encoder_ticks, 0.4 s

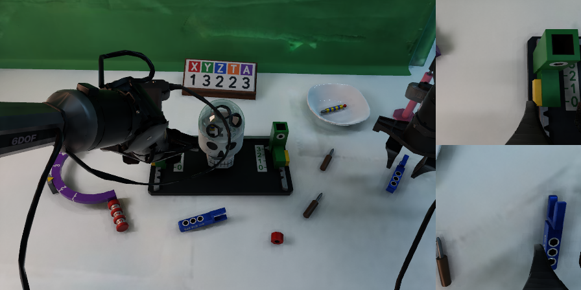R joints 1 116 -83 -3 55 36, 420 -304 49, 10 -7 -99, -55 -84 1, 35. L joints -31 110 -71 29 32 -54, 419 125 65, 50 2 -87, 3 -100 0, 35. Camera 17 30 537, 67 -1 -75, 1 -100 3
2061,3364,1099,2009,2676,2462,35,1699,3303,1242,2382,2412,1430,35

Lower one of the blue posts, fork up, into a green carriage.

2057,3399,1124,2007,2604,2466,36,1699,3303,1242,2382,2412,1430,36
